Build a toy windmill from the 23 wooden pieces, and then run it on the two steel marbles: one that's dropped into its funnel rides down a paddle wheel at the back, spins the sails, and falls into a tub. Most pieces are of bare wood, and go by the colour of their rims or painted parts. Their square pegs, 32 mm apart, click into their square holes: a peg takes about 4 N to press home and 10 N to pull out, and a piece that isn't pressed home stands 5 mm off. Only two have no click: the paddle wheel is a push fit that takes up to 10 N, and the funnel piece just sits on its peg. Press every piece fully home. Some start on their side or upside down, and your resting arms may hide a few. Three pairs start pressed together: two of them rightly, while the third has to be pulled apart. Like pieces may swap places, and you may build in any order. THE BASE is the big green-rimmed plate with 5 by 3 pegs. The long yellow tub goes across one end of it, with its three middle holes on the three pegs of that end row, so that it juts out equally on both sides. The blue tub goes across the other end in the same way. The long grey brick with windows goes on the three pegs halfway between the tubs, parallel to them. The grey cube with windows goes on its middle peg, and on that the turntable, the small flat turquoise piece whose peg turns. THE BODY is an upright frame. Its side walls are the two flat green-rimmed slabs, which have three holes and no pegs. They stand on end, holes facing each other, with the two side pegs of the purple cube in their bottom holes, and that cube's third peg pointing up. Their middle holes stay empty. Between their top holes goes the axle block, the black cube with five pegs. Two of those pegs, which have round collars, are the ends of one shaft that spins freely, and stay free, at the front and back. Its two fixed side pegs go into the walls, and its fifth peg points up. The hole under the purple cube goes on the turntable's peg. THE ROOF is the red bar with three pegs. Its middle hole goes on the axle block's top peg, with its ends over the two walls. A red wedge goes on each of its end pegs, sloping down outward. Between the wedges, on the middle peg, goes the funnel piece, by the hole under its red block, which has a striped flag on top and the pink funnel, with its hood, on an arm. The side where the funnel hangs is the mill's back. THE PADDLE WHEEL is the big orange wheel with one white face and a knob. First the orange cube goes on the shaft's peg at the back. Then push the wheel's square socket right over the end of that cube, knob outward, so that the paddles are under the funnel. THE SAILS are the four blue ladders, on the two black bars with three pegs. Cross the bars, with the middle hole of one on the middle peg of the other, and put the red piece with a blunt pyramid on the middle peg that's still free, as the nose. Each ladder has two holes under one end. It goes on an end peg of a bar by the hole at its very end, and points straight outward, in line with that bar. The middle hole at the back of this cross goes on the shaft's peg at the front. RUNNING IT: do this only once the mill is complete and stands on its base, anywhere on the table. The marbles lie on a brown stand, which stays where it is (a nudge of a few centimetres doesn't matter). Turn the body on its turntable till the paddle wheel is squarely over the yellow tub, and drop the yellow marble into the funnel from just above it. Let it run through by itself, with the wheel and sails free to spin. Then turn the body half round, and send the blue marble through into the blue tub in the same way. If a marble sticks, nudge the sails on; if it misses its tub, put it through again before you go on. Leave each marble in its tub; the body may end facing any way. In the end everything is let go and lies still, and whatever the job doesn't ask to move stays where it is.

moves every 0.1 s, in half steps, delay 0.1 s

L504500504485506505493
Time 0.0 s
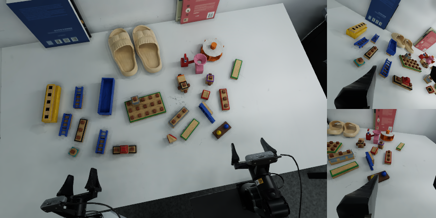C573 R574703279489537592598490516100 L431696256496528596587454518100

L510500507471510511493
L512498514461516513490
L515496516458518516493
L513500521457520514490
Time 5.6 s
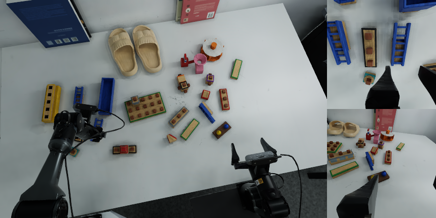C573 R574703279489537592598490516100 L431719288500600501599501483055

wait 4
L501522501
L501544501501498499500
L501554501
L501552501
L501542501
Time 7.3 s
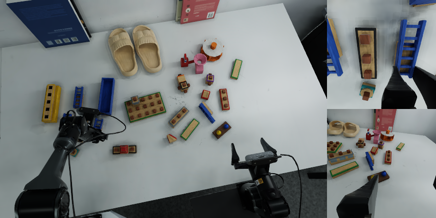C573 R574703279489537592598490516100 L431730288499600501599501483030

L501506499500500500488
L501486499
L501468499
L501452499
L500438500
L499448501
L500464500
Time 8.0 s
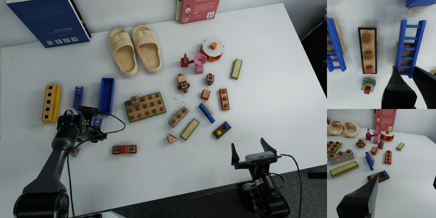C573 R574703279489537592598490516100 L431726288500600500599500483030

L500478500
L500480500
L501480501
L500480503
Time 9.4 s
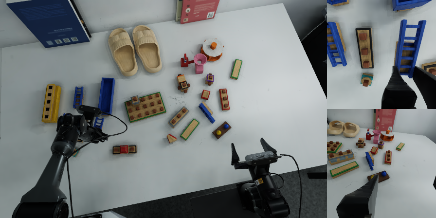C573 R574703279489537592598490516100 L435720287500600502597501478030

L555490464500540500490
L555486467503546500490
L556484470503548500490
L550484473503548500490
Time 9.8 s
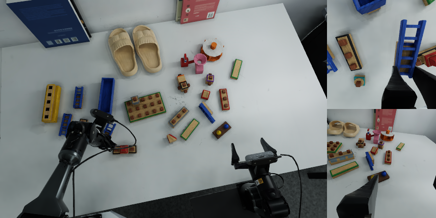C573 R574703279489537592598490516100 L444717282501600504590501457030

L547482476504548501490
L544484476504548501490
L543484477504550501490
L539486479504550501490
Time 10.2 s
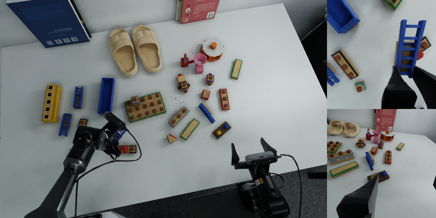C573 R574703279489537592598490516100 L451713279502600508576503435030

L538486480504550501490
L538486483504550501490
L538488483506548503490
L538490486503548503490
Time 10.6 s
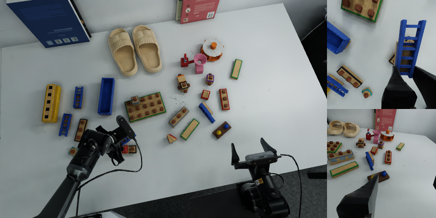C573 R574703279489537592598490516100 L457710277504599510556506417030

L539492487503548503490
L538498492502550504490
L539504493502550504490
L538518494496548507490
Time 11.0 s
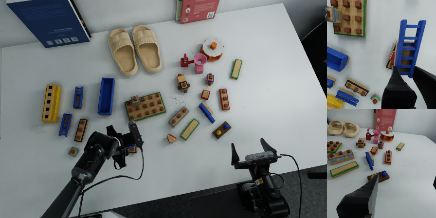C573 R574703279489537592598490516100 L463708275506599511533509406031

L537532496490546507490
L525544499488534508490
L514546500488522508490
L507540498489512506490
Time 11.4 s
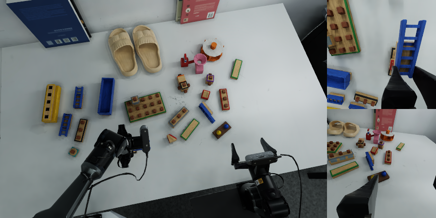C573 R574703279489537592598490516100 L467712275504600507511506401031

L506534500493510504490
L507530501494508503490
L507528501494508503490
L507528501494506503490
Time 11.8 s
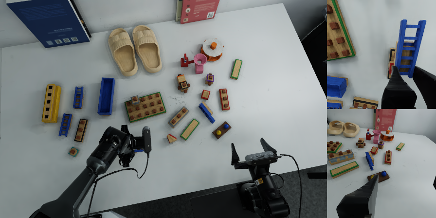C573 R574703279489537592598490516100 L467716275502600502508502400031

L504526504497506500490
L503524506
L502518504
L501516501
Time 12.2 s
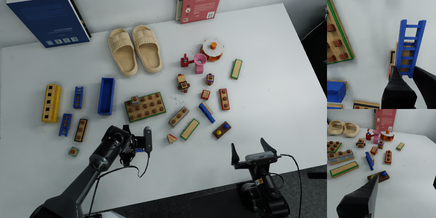C573 R574703279489537592598490516100 L468718275501600501505501400031

L500516497
L501516496
L501516496
L501516496
L500512497
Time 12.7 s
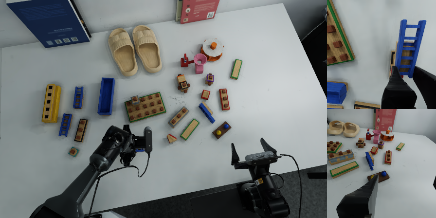C573 R574703279489537592598490516100 L468719275502600501505501400031

L500506497
L500502500
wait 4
L500504500
L500506500
L500508500
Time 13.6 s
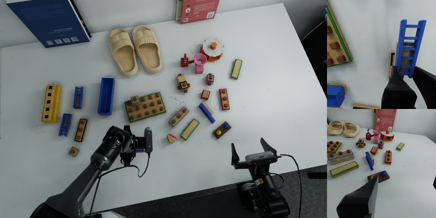C573 R574703279489537592598490516100 L468720275502600500504500400031

L500510500
L500508500
L499508499
L499504499
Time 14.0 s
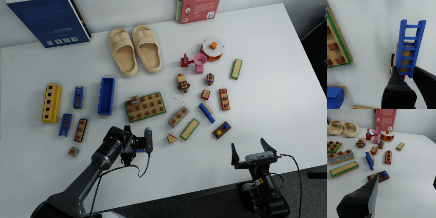C573 R574703279489537592598490516100 L468722275502600500504500400031

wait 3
L499502501
L497504500
hold
hold
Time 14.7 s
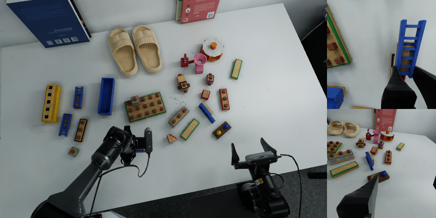C573 R574703279489537592598490516100 L468723275502600500504500400031

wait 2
L499502501500500503490
L499504501
L499506501
L499506501
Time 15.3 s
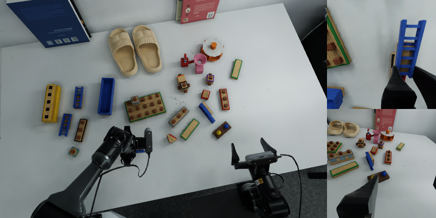C573 R574703279489537592598490516100 L468723275501600500504499400031

L497506503
L497508503
L499514504
L502520504503500503490
L496530496497500506490
L491536486492500509490
L489532482492500509490
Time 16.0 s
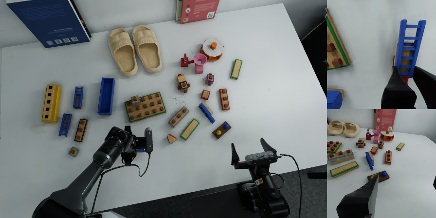C573 R574703279489537592598490516100 L468725276501600500505500400031

L489526482492500509490
L488522483493502507490
L490522485493502507490
L491522483493500507490
L496508493499500504490
L500492503504500501490
L500494503
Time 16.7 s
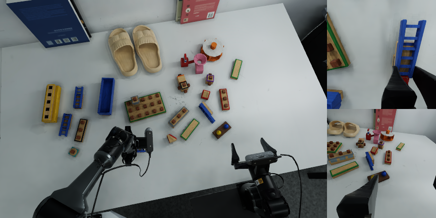C573 R574703279489537592598490516100 L468726276501600500505500400031

hold
hold
hold
hold
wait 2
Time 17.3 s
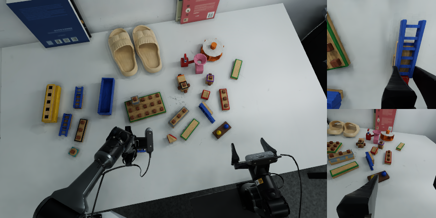C573 R574703279489537592598490516100 L468726276500600500505500400031

hold
hold
hold
L500498500
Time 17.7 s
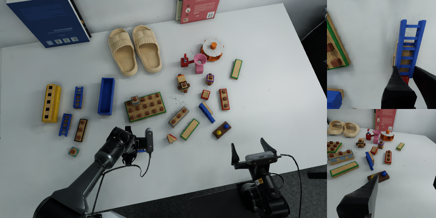C573 R574703279489537592598490516100 L468726276500600501505501400031

L501500499499498501490
L501500499499498501517
L501500499499498501517
L500500500499500501511
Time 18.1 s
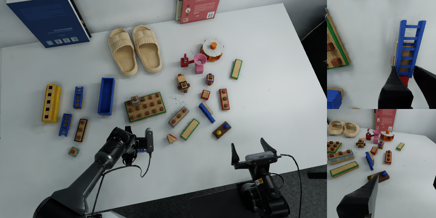C573 R574703279489537592598490516100 L468726276499600501506501400041

hold
hold
hold
L501456499
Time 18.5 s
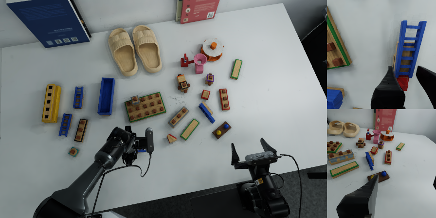C573 R574703279489537592598490516100 L468726276499600501506501400047

L500412497
L498422496
L497456494
L497488494
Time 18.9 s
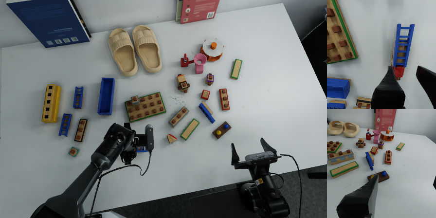C573 R574703279489537592598490516100 L469716277499600501505501400047

L498498496
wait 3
L490500510501492496500
L482500522503484494500
L476502532503476494500
